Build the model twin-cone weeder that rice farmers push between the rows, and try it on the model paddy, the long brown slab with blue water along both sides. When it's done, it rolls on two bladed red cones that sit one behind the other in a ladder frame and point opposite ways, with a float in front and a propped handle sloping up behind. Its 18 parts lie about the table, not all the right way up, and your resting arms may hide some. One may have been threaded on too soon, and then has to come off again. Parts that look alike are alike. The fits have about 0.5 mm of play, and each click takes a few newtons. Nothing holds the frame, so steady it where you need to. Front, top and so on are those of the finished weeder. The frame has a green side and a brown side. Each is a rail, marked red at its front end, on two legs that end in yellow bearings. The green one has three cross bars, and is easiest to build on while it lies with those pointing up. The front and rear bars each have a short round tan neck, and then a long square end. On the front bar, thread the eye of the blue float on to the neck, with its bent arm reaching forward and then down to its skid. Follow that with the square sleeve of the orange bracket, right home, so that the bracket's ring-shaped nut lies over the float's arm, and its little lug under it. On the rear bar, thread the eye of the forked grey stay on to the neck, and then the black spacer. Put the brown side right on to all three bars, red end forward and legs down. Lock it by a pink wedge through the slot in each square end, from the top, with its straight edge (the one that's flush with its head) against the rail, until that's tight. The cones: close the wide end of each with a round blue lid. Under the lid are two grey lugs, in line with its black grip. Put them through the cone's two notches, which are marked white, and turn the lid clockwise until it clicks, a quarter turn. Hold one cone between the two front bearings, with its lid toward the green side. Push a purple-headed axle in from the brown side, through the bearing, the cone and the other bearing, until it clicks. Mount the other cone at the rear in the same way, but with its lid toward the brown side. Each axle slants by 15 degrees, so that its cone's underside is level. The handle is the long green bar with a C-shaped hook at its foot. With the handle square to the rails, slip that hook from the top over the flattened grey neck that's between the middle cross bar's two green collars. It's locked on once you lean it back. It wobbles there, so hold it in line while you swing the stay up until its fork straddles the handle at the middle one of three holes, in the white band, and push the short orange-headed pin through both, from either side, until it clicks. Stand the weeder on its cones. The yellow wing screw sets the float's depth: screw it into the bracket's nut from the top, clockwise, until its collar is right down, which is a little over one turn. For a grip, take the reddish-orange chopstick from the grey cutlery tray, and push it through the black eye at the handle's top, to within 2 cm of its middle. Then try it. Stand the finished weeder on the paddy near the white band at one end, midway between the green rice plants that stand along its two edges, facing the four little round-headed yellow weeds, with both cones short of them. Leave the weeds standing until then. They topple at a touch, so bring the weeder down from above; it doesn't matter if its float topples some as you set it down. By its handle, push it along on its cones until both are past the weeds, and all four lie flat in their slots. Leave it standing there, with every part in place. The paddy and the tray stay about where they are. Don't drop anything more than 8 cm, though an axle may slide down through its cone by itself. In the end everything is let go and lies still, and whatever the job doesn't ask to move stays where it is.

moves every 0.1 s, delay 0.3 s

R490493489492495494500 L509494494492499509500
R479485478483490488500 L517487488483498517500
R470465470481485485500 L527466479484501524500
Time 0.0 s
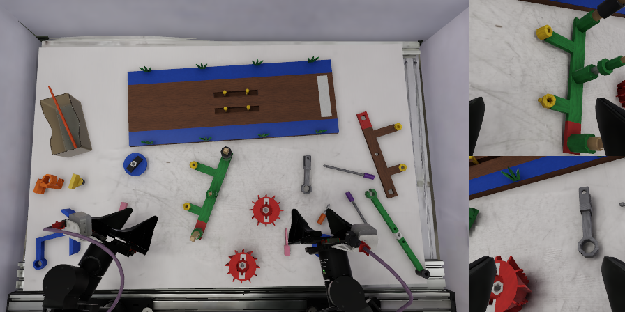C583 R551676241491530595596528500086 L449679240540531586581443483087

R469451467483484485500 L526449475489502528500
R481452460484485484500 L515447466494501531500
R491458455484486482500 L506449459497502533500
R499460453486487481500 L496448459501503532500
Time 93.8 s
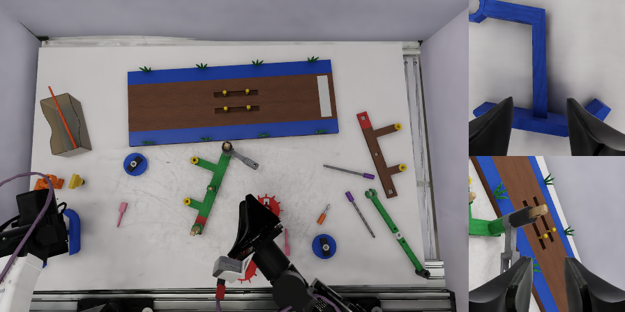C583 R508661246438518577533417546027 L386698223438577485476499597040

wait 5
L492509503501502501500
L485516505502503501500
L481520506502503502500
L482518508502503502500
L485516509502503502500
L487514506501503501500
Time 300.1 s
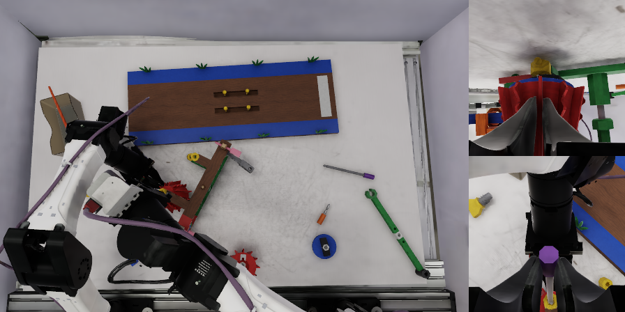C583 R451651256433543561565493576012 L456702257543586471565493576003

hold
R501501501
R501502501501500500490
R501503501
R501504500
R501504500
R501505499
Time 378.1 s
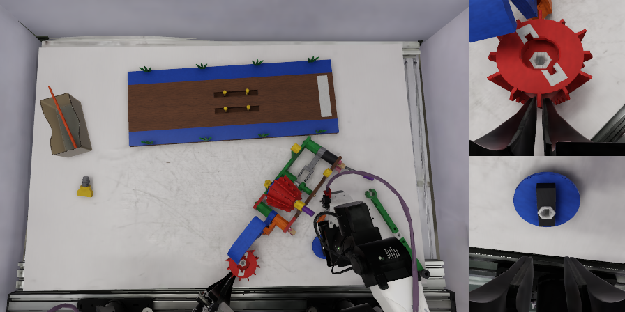C583 R566693216499600501598500522026 L505698200565524572575499434003

L498501501
L498501501
L498501501
L498501500
L498501501
L498501501
L498501501
L498501500
L498501500
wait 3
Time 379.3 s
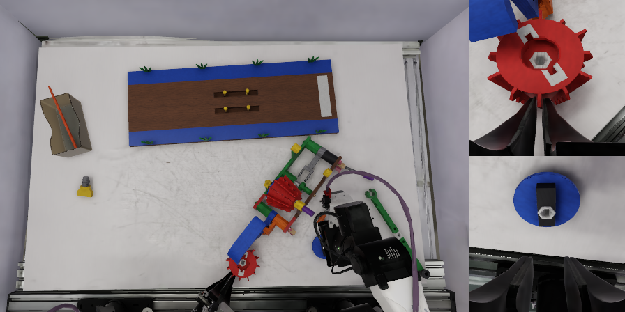C583 R566693216499600501598500522026 L504698200564524573575499434003

hold
R500500498500500500514 L502497497500500501498
R499500496499499500514 L504493495500499502498
R499500496499499500511 L515491492
R499500496 L527489487
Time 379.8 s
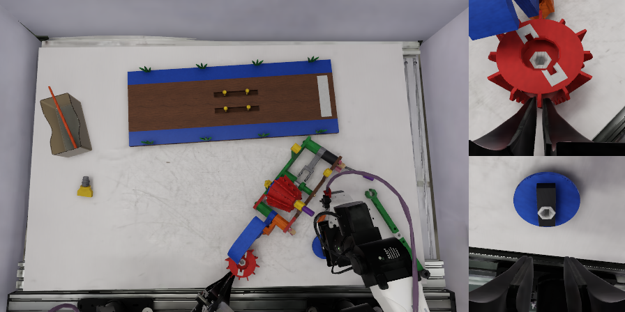C583 R566693216499600501598500522029 L504698200564525573575500434003

R499500496 L535487484499500501498
R499500497 L535489483499501502498
R499500497 L525483487
R499500497 L518479491
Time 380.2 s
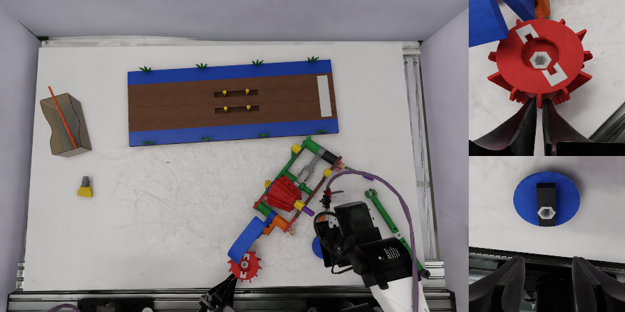C583 R567693216499600501598500522039 L509695198563525573575502434003

R499500497 L512476494
R500500497 L509479495
R500500498 L510478495
L510480495499500497498
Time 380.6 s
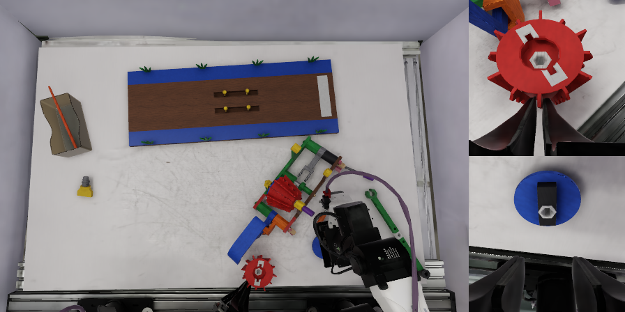C583 R566693215499600500598500522039 L514692195563527573575504434003

L511480495499500496498
L511478494498500494498
L511477494498500493498
L512477495498500493498
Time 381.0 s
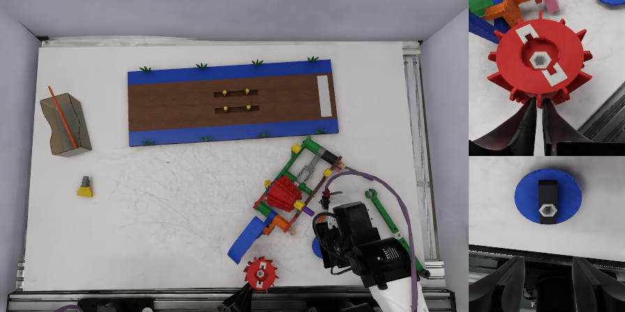C583 R566693215500600500597500522039 L515688195562528573575506434003

L512477495498500493498
L512478495498500493498
L511480495498500494498
L509482495498500494498
